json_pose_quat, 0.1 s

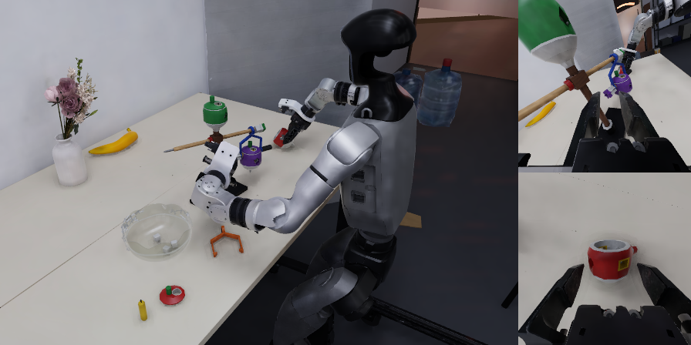R 367 -280 42, 52 17 -83, 32 -95 0, 78. L 327 92 155, 32 -95 -1, -88 -29 -37, 26. Camera -264 889 718, 46 -72 -52, -84 -54 0
{"right": {"position": [0.367, -0.280, 0.042], "rotation": [0.044, -0.945, -0.154, -0.284], "gripper": 0.078}, "left": {"position": [0.327, 0.092, 0.155], "rotation": [0.295, 0.490, -0.516, 0.638], "gripper": 0.026}}

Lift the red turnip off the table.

{"right": {"position": [0.370, -0.281, 0.037], "rotation": [0.044, -0.945, -0.156, -0.284]}, "left": {"gripper": 0.027}}
